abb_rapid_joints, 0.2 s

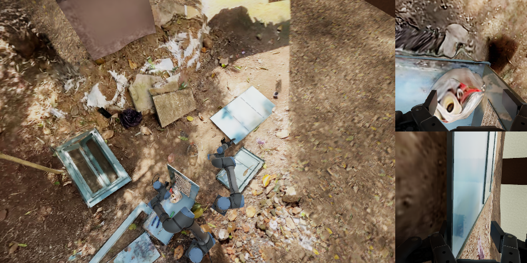R joints -142 -188 -53 26 40 -63, 239 -1089 49, -27 -89 -37, -11 -35 93, 60. L joints -105 -132 -88 -54 83 -20, 596 -80 262, -11 -10 -99, 9 -99 9, 87. Camera 129 15 2518, 22 -35 -91, -85 -53 0
T_ROB_R: MoveAbsJ [-141.5,-188.5,-52.9,26.3,40.0,-62.6], vmax, fine, tool0;
T_ROB_R: g_MoveTo 59.8;
T_ROB_L: MoveAbsJ [-104.9,-132.3,-88.1,-54.4,83.2,-20.4], vmax, fine, tool0;
T_ROB_L: g_MoveTo 86.8;

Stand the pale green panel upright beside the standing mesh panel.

T_ROB_R: MoveAbsJ [-141.1,-188.7,-52.3,29.0,38.1,-64.7], vmax, fine, tool0;
T_ROB_R: g_MoveTo 52.2;
T_ROB_L: g_MoveTo 87.6;
